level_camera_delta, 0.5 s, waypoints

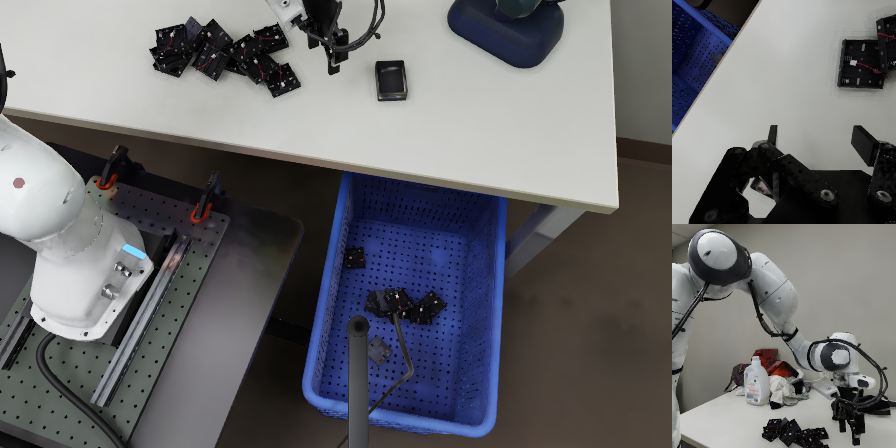R -25 731 644, 0 99 -14, -48 13 87, 78. Camera 831, 0 92 39, 100 0 0

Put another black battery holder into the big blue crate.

R333499608493480487499
